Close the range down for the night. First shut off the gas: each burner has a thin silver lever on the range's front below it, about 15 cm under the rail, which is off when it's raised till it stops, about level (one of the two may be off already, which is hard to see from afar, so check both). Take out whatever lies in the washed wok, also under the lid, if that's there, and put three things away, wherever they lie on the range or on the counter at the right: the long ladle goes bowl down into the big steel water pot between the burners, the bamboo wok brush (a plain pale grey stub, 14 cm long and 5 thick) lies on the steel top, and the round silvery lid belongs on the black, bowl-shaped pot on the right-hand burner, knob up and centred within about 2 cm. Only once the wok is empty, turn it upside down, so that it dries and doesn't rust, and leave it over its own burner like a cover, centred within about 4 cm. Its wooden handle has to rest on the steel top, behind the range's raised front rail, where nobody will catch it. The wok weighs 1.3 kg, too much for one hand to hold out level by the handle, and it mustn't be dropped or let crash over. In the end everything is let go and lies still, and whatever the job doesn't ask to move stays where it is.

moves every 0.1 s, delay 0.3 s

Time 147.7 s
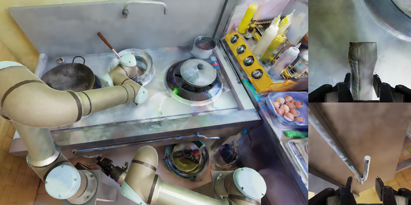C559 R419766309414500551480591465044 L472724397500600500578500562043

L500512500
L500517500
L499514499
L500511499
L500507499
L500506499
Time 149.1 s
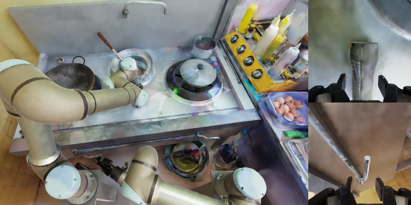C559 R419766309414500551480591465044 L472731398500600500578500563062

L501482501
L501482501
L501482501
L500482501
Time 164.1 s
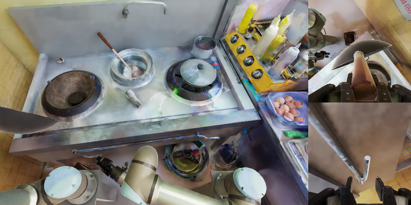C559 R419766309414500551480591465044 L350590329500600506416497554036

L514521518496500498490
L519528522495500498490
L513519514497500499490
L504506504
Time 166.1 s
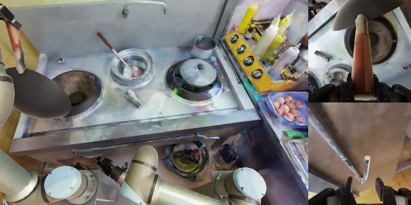C559 R419766309414500551480591465044 L365608409526595515412517545036

L514512532501499496490
L505502508
L502499501
L502499501
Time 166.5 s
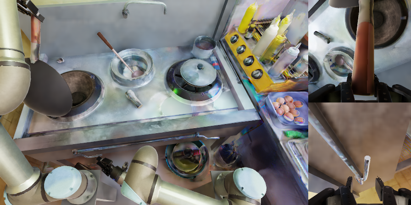C559 R419766309414500551480591465044 L372617433535592518413525543036

L502499501
L502499501
hold
hold
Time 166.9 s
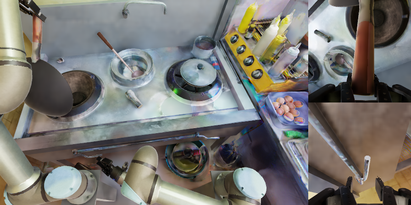C559 R419766309414500551480591465044 L373617434536592518413525543036

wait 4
L500506507500499499490
L500521524500497499490
L500543548500494499490
L502567569500492499490
L505587582500489498490
L509601587500488497490
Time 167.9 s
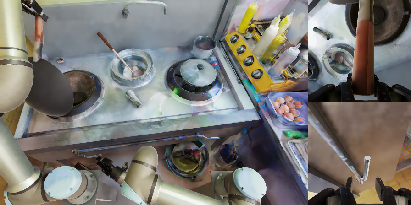C559 R419766309414500551480591465044 L373620439536591520413526542036

L512612583499487497490
L515614575500488497490
L517610563500489497490
L517597548500490497490
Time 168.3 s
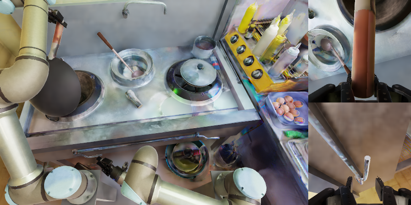C559 R419766309414500551480591465044 L377650468536590525409528531036

L515577534499492497490
L510550519499495498490
L504524508
L500507502
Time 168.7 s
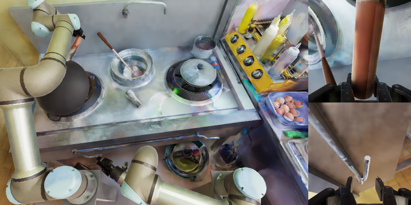C559 R419766309414500551480591465044 L384687490536588531407531519036

L499503499
L499502499
L499502499
L499501499
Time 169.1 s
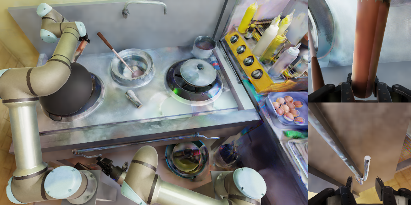C559 R419766309414500551480591465044 L386696494536588532407533516036

L499501499
L499501499
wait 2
L499506501
L500512503500499500490
L500517504
L501518504500498500490
L502518504
L501518505
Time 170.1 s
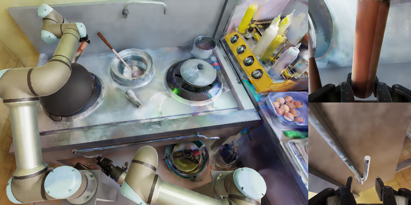C559 R419766309414500551480591465044 L385698494536588532407533515036

L501518505499499500490
L501516505
L501515504
L501515504501499501490
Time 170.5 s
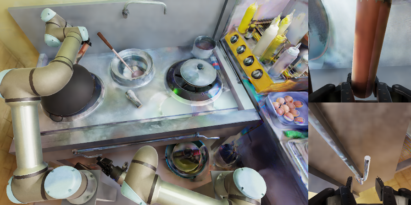C559 R419766309414500551480591465044 L386704496535588532406533514036

L501516504
L501517504
L501517504499499500490
L501518504
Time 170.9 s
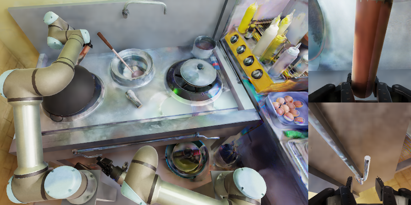C559 R419766309414500551480591465044 L386710497534588532406532512036

L501517504
L502514504501499500490
L501514504
L502515504501498501490
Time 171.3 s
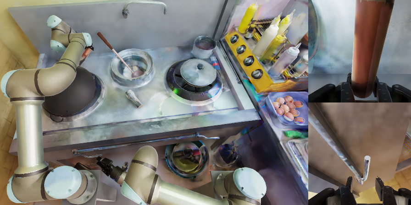C559 R419766309414500551480591465044 L386716498534589532406532511036

L502517504
L502516504
L501516504500499500490
L501515503
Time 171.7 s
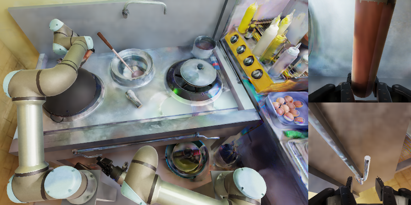C559 R419766309414500551480591465044 L386721499533589533405531509036

L501515504
L502514504501499501490
L502511503
L502506503
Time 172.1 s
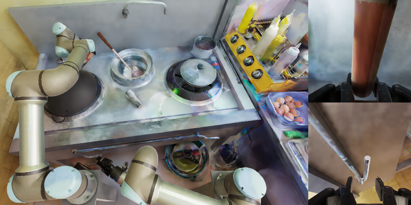C559 R419766309414500551480591465044 L386728499532589532405531508036

L502504502
L502505502
L502502502501500500515
L502501502501500500515
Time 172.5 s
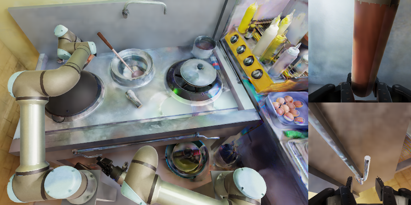C559 R419766309414500551480591465044 L386732500531589533405530507036

L502499502501500500515
L502499501500500500510
L499494498500501501500
L497489495500502503500
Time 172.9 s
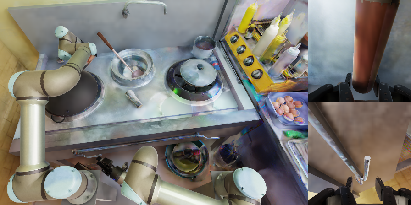C559 R419766309414500551480591465044 L386733500531589533405530507046

L496485493501502504500
L496485493501502505500
L496485493501502505500
L497489496501502503500
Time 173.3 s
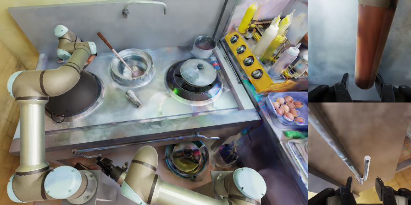C559 R419766309414500551480591465044 L386730499529590533404528508051

L498490494501503507500
L499490493502504511500
L499489492502505513500
L499488493503505512500
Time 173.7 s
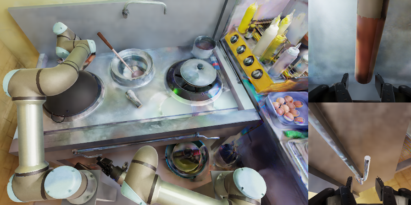C559 R419766309414500551480591465044 L384726497525591534403523511051

L499487493503506512500
L499488493502505512500
L500493496501503507500
L500498499
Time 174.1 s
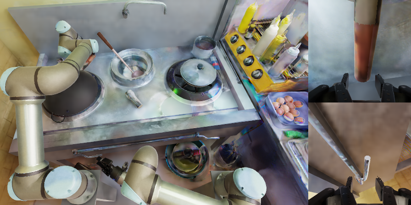C559 R419766309414500551480591465044 L384722495514593535402508517051

hold
hold
hold
L500501500500500500460
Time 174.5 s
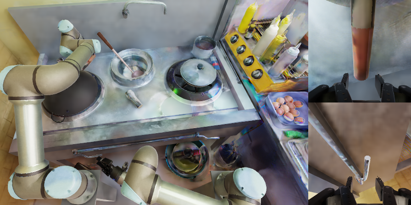C559 R419766309414500551480591465044 L384720493507593536402500520051

L500503501500500500460
L500509502500500500460
L500514503500500500475
L500513503500500500491
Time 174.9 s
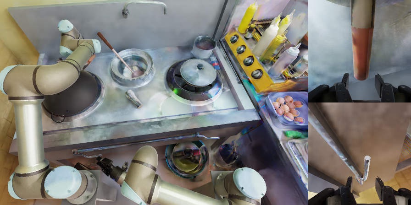C559 R419766309414500551480591465044 L384720493508593536402500520042

L500509502
L500506502
L500506501
L500506501
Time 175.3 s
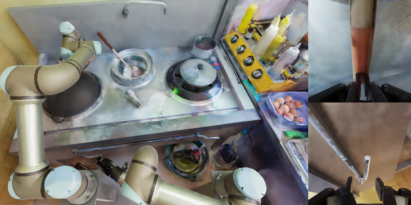C559 R419766309414500551480591465044 L384723494508593537402500520008

L501506501
L500500500500500500540
L500492499500500500540
L500485497500500500540
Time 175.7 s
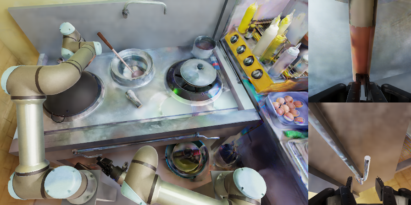C559 R419766309414500551480591465044 L384724495508593537402500520008

L500482497500500500538
L499482497500500500525
L499488498500500500513
L499486498
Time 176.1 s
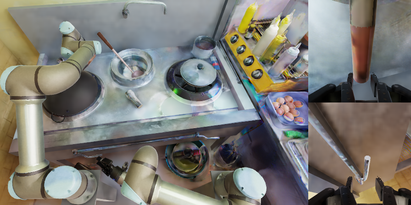C559 R419766309414500551480591465044 L384722494508593537402500520041

L499485497
L498482495
L498484495
L498484495
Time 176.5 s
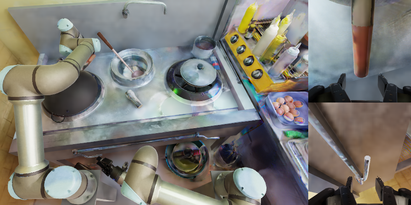C559 R419766309414500551480591465044 L384717493508593537402500520060

L498488496
L498493497
L499499499
hold
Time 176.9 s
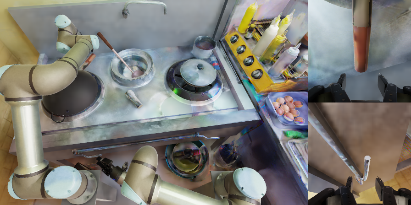C559 R419766309414500551480591465044 L384711492508593537402500520060

hold
hold
hold
hold
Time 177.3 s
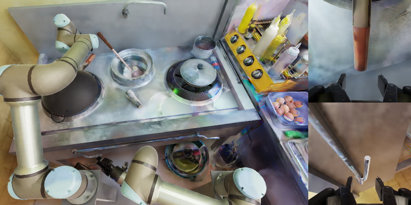C559 R419766309414500551480591465044 L384710492508593537402500520060

hold
hold
hold
hold
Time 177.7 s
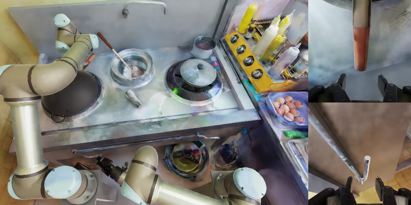C559 R419766309414500551480591465044 L384710492508593537402500520060

hold
hold
hold
hold
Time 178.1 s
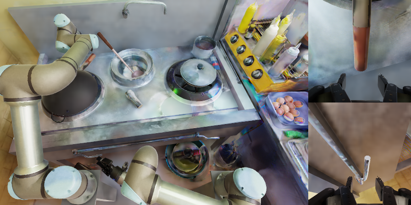C559 R419766309414500551480591465044 L383710492508593537402500520060

done
